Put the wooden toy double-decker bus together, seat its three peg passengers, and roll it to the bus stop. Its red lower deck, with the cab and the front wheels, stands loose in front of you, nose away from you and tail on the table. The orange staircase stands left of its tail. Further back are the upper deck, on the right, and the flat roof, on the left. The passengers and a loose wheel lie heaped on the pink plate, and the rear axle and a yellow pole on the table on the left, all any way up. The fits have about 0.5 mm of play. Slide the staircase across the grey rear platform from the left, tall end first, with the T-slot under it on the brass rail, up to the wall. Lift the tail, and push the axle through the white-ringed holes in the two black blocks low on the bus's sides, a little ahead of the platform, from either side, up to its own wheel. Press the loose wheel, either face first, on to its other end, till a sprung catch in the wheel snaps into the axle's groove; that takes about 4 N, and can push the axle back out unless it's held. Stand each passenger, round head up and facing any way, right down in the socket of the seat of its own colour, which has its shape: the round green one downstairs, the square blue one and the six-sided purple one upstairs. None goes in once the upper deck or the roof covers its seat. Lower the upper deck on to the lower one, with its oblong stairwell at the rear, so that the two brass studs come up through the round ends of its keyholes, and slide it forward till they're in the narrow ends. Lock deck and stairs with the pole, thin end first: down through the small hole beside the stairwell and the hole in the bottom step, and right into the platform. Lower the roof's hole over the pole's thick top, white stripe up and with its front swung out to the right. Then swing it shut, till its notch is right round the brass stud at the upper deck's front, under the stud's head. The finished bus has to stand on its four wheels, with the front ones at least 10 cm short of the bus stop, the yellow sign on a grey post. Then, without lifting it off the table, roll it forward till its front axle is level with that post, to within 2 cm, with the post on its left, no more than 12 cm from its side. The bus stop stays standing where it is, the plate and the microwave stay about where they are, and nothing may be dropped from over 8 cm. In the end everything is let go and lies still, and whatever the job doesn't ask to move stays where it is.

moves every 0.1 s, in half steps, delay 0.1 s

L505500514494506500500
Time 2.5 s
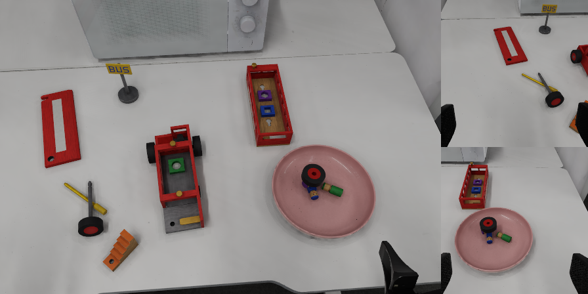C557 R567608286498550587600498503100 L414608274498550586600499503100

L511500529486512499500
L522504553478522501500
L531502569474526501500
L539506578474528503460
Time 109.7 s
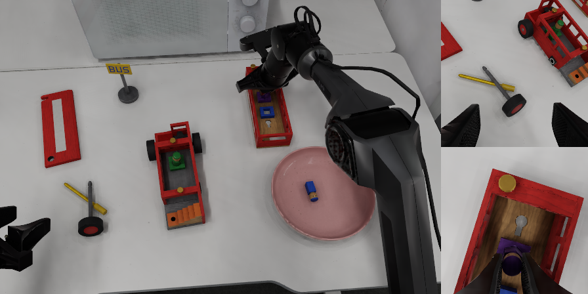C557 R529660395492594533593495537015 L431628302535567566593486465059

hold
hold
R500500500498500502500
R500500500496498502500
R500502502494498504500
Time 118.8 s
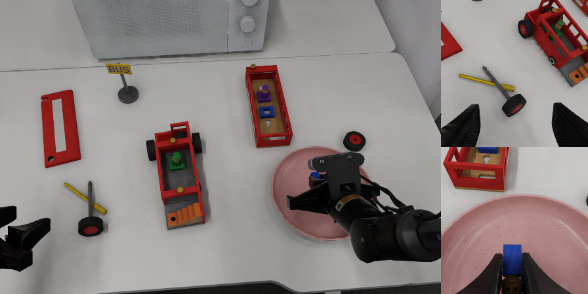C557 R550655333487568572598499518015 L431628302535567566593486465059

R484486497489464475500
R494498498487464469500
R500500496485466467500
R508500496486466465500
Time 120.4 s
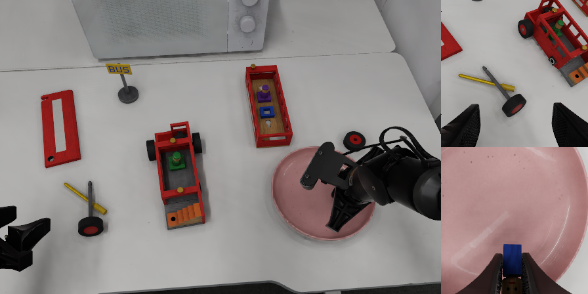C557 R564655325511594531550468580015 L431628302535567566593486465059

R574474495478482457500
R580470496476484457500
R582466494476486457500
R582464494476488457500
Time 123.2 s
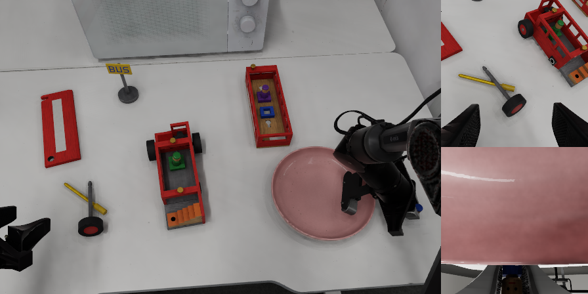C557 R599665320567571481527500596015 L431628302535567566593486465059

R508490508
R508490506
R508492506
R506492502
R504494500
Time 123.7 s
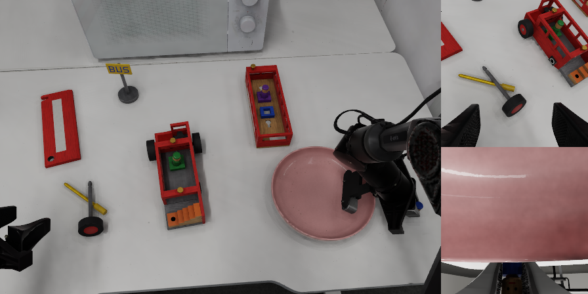C557 R600665321568571482526499596015 L431628302535567566593486465059

R502496498
hold
hold
hold
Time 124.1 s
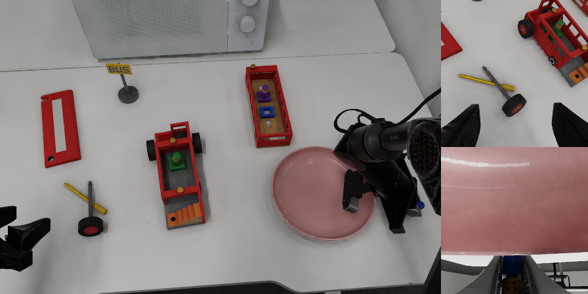C557 R600664321569570482527499596015 L431628302535567566593486465059

hold
R500506500
R500510500
R500514500
R500518500
R498514500
R498510502
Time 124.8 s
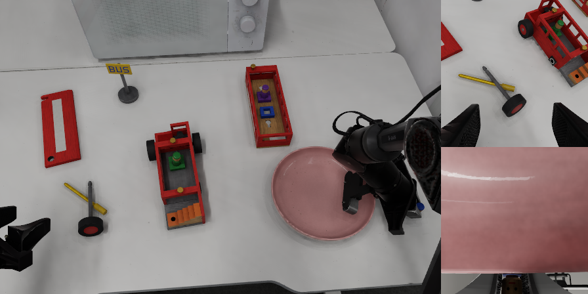C557 R600666320569569481527499596015 L431628302535567566593486465059

R498508502
R498506500
R498506500500500502514
R498506500500500504514
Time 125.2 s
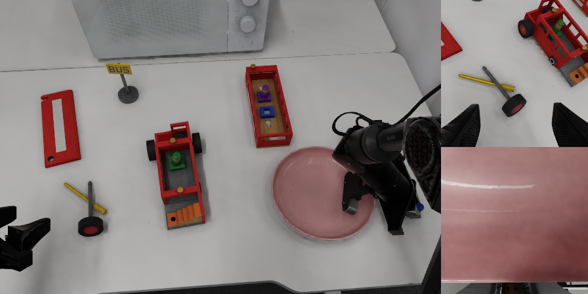C557 R600666320569569481527499596017 L431628302535567566593486465059

R498504500500500502509
R498504500
hold
hold
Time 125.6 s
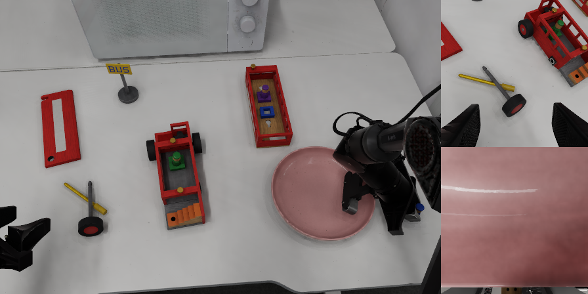C557 R600667321569570481527499596028 L431628302535567566593486465059

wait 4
R496468500502496502500
R496436498504494502500
R498398496510490502500
R500374492512490501500
R500378490516496509500
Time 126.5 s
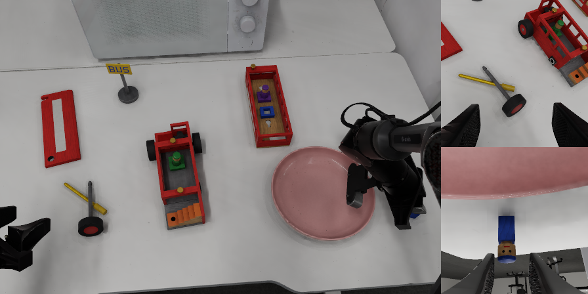C557 R600656322568572487524494597028 L431628302535567566593486465059

R503390488519502519500
R500428490517510531500
R502456496516516537500
R500482498514518541500
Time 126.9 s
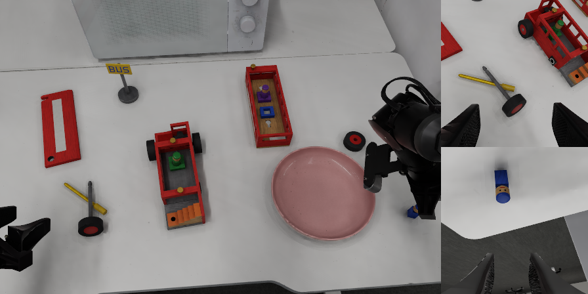C557 R600641321560580493527487595028 L431628302535567566593486465059

R498496500514516543500
R496504504516516543500
R496508508518516543500
R496514508520518541500
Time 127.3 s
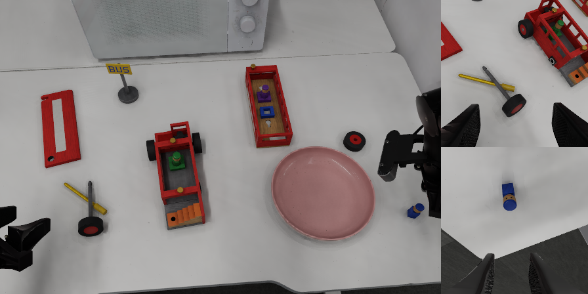C557 R600642319538592492541491591028 L431628302535567566593486465059

R496518508520518541500
R498520510522520539500
R498522510524520539500
R498526508524522537500
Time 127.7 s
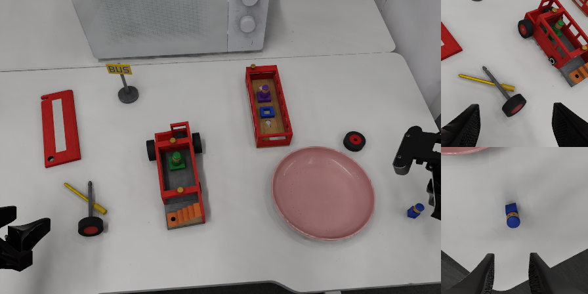C557 R600645319516599498554493584028 L431628302535567566593486465059

R498532506522522537500
R496536504522524535500
R498536504523526533500
R498536504523526529500
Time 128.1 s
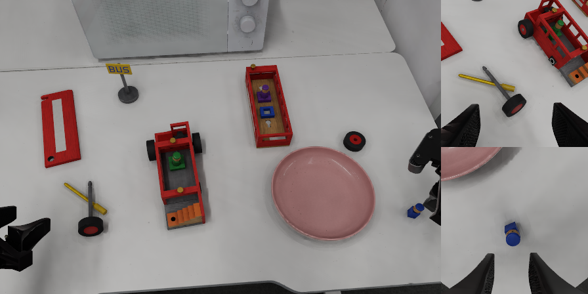C557 R600651319496600509567496574028 L431628302535567566593486465059

R500532504521524525500
R500524504517520517500
R502520504512514511500
R502518504508508506500
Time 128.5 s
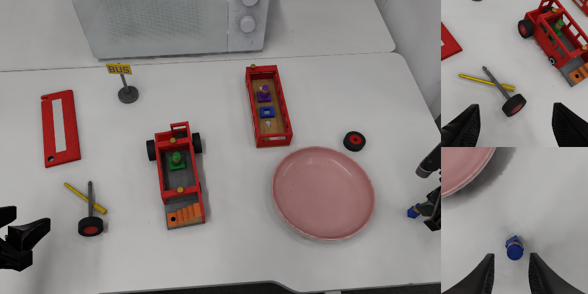C557 R600655320485597520577499564028 L431628302535567566593486465059

R502518502506506504500
R500518502506506504500
R500518500506506504500
R500514500504504502500
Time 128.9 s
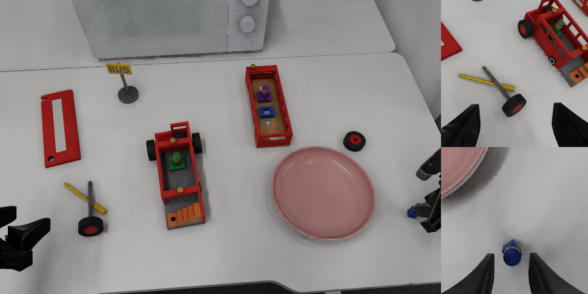C557 R600658320483596524579499561028 L431628302535567566593486465059

R502508500
R500504500
hold
hold
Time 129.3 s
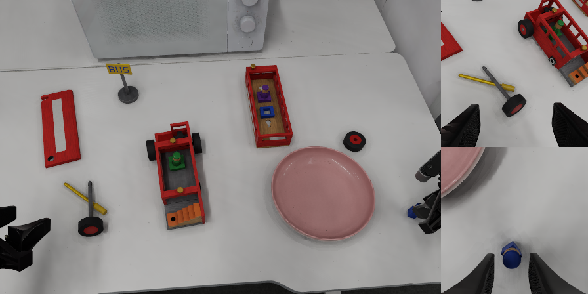C557 R600660320483595525580498560028 L431628302535567566593486465059

R500506500502494502500
R498510502500488502500
R500512502500488502500
R500512502500494502500
R502506506
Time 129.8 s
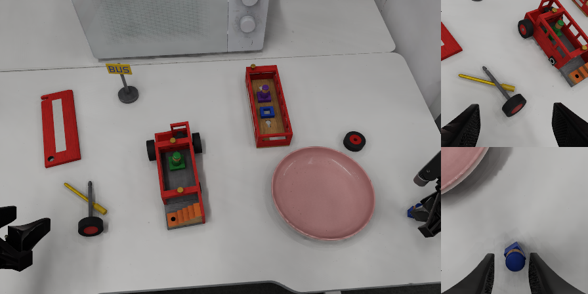C557 R600662320481595524577500564028 L431628302535567566593486465059

R504504506
R504500506
R506498506
R504498506
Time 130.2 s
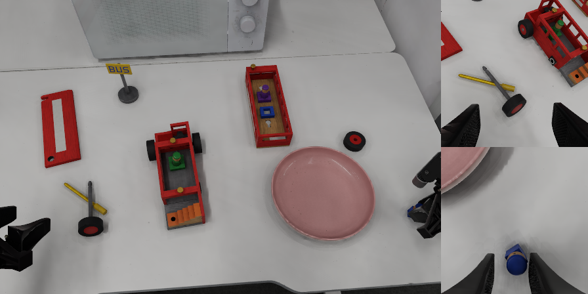C557 R600663320480595523577501564028 L431628302535567566593486465059

R504498504
R504498504502500498482
R504498504502500498482
R504498504502500498491
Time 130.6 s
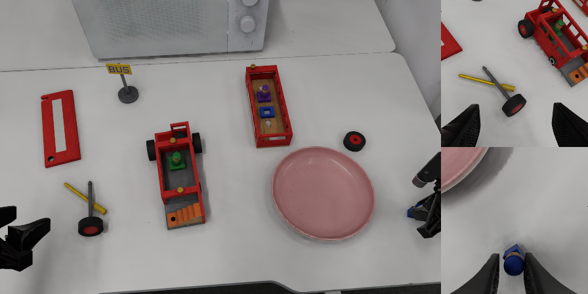C557 R600663320480595524577500564018 L431628302535567566593486465059

R502498502500500500495
R502498502500500500495
R500498500500500500495
R500500500500500500505
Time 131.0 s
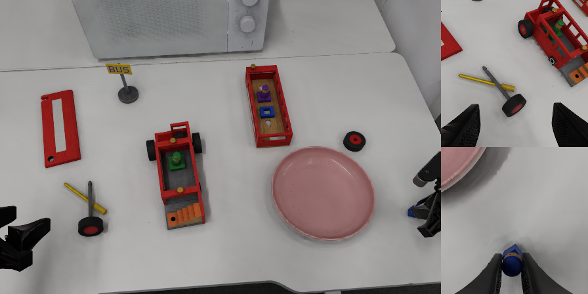C557 R600663320480595524577499564016 L431628302535567566593486465059

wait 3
R498478498
R498458498
R498434502
R496420506498498498500
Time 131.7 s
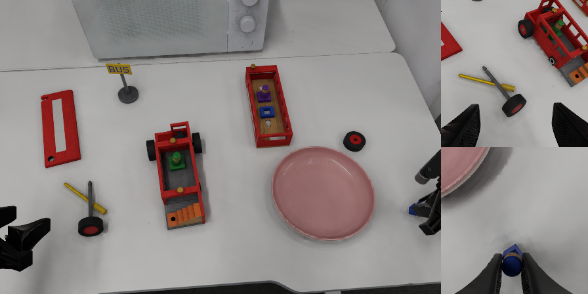C557 R600659321480595525577499564016 L431628302535567566593486465059

R489436532496492494500
R480456555496486492500
R475472569496484490500
R471482571496486490500
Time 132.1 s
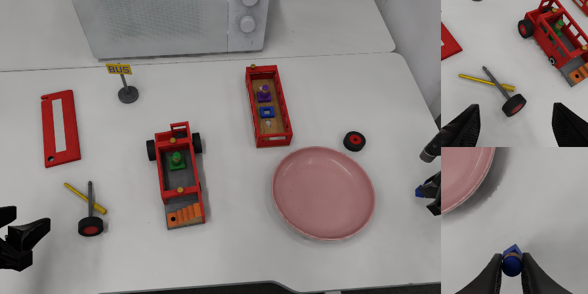C557 R599650327483596524574497568016 L431628302535567566593486465059

R465488571494486490500
R463490570496488490500
R459490570498488490500
R455490568498490490500
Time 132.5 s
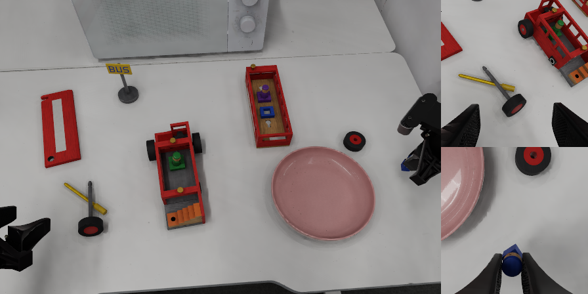C557 R594647340486597521568493573016 L431628302535567566593486465059

R453490566500490490500
R447490564500490490500
R445490562502490490500
R445490560502490490500
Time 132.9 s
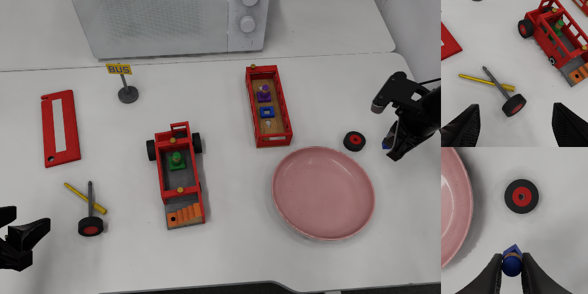C557 R585646353490597522562489578016 L431628302535567566593486465059

R441490555504492490500
R437490555504492492500
R436488553504492492500
R434488549506492492500
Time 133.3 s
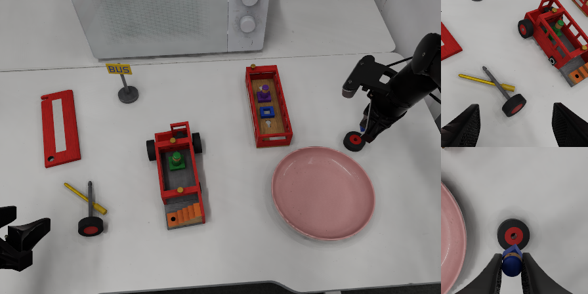C557 R576645361493597524558485580016 L431628302535567566593486465059

R430488547506492492500
R430490545506494492500
R428490543508494494500
R426490541508494494500
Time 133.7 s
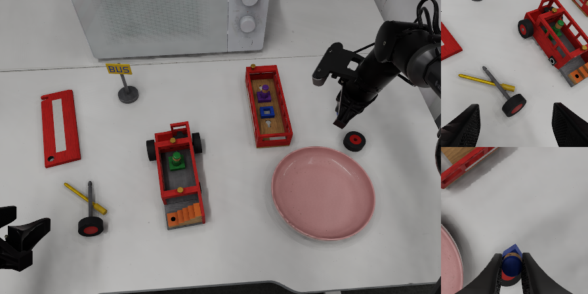C557 R564644369495596526553480582016 L431628302535567566593486465059

R426490539510494494500
R422488537510494496500
R418490534512494497500
R420490534512496497500
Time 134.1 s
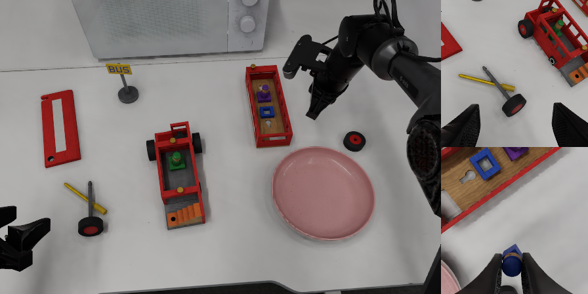C557 R552643375496595530549476584016 L431628302535567566593486465059

R417492530512496497500
R415494530514496499500
R417494528514494499500
R435516523512496501500
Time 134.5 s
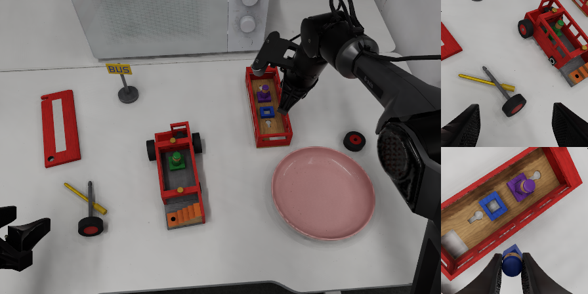C557 R538643379497594534546471584016 L431628302535567566593486465059

R455532518510496500500
R469540517508498500500
R479536511
R490532506
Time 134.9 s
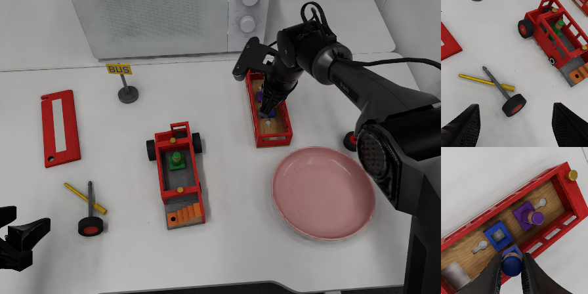C557 R531648382496593537545468584016 L431628302535567566593486465059

R492528504
R494524504
R496520502
R496518502
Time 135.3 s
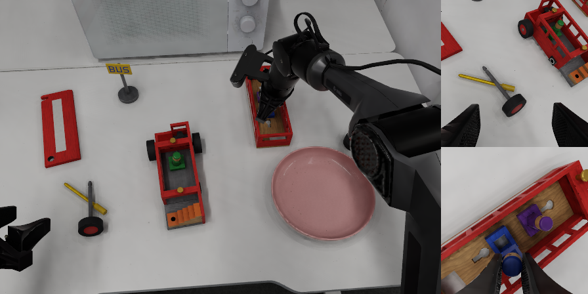C557 R530653382496593538545468583016 L431628302535567566593486465059

R496518502
R496518502
R496516502
R498508502
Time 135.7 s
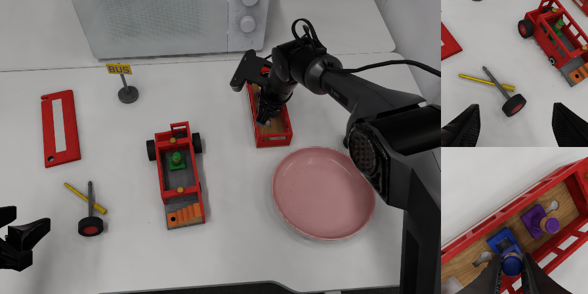C557 R530656382496593538545468583016 L431628302535567566593486465059

R498504502
R498500502
hold
R496506500
R496512500
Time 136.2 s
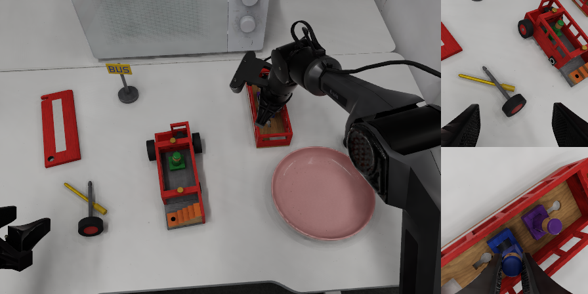C557 R530657382496592538545468583015 L431628302535567566593486465059

R496510500
R494512500
R492514500
R494512500
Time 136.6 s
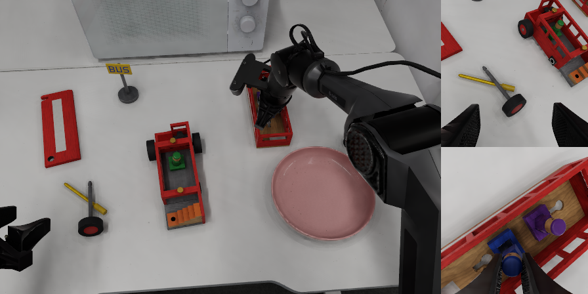C557 R530658382496592538545468583015 L431628302535567566593486465059

R494508500
R496502500
R496502498
R496500498
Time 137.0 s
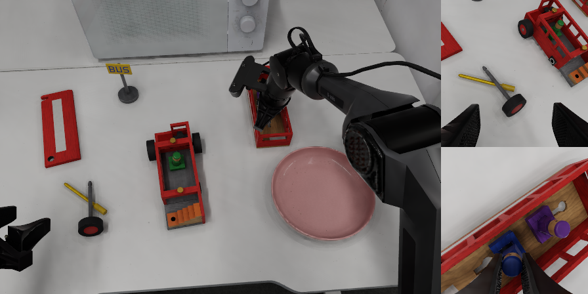C557 R530659382496592538545467583015 L431628302535567566593486465059

R494500498
R494500496
R494500494
R492500492
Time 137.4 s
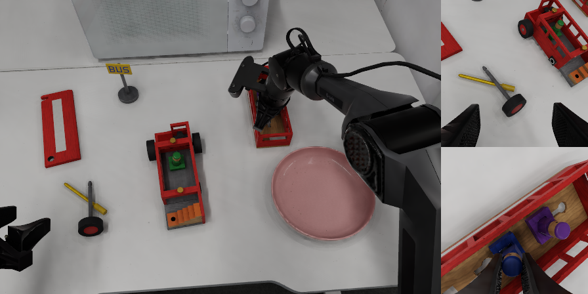C557 R530660382496592539545467583015 L431628302535567566593486465059

R494500494
R494500494
R496500494
R496500494
R496500496
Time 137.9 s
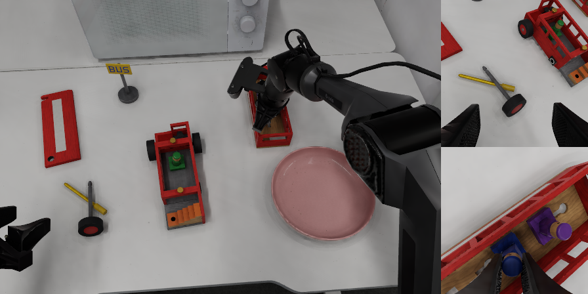C557 R529660382496592539545466583015 L431628302535567566593486465059

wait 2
R500500498498500502500
R500500498494500504500
R502500498494498504500
R502500498492500506500
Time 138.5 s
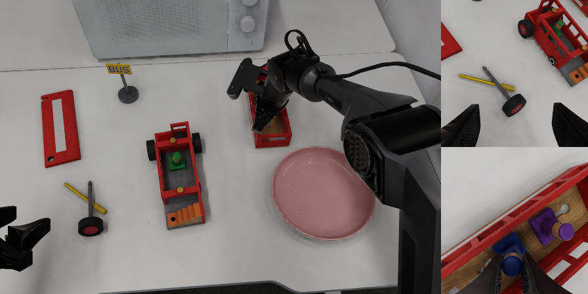C557 R528660381495593537544468584015 L431628302535567566593486465059

R504500502492500506500
R506502504492500506500
R508502506492500506500
R508502508492500506500
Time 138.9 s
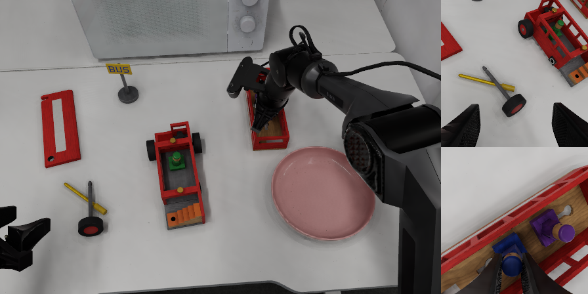C557 R528660380492594534545473585015 L431628302535567566593486465059

R508504508492500508500
R508504506492500508500
R508504506492500508500
R506504506492500506500
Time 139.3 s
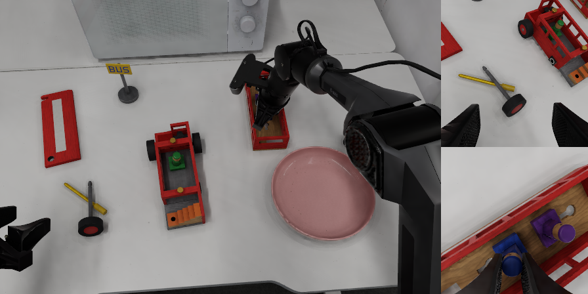C557 R528660381489595530546478586015 L431628302535567566593486465059

R506504506492500506500
R506504506492500508500
R506506506492500508500
R508506506490500508500
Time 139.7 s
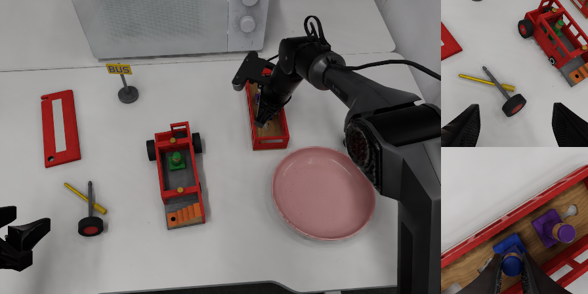C557 R528660381485596525547484587015 L431628302535567566593486465059

R506506506490498508500
R506506506490498510500
R506506506490498510500
R508508506490500510500
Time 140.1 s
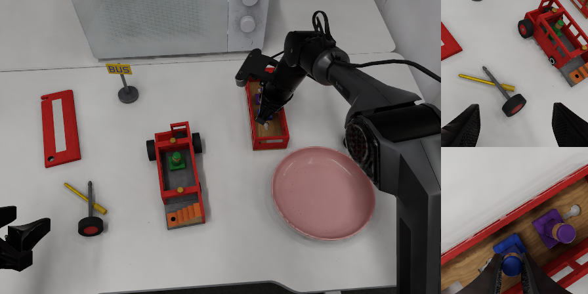C557 R529660381482596521547490587015 L431628302535567566593486465059

R508508506490500510500
R508508506490498510500
R506508506492498508500
R506506506496498504500
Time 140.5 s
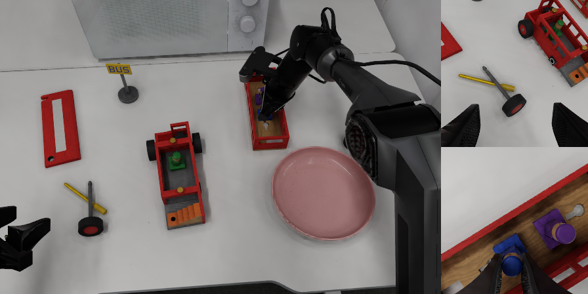C557 R529661382477596516548497588015 L431628302535567566593486465059

R504506504
R504504504
R506504504
R504504504
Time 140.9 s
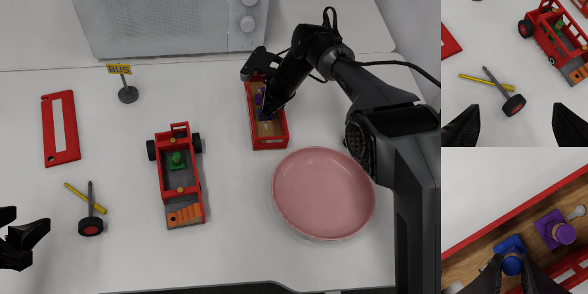C557 R529661382477596514548499588015 L431628302535567566593486465059

R504504504
R504502504
R504502504
R504502502
